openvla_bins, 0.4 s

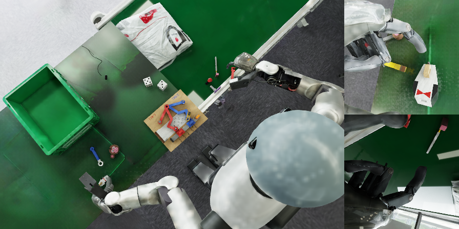R 312 -213 1164, -24 16 96, -66 -75 -4, 53, tips 95 90 104, 39 160 136, 15 103 70, -4 109 76, -20 105 68. L -338 344 1114, 10 -37 92, 70 -63 -33, 79, tips 101 -89 95, 42 -177 133, 15 -102 70, -3 -112 70, -17 -107 70. Camera 1236, -1 -18 -98

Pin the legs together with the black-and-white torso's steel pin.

128 128 128 128 128 128 166 128 128 128 128 128 128 128 128 128 128 128 128 128 128 128 122 132 130 130 133 110 248 128 128 128 128 128 128 128 128 128 128 128 128 128 128 128
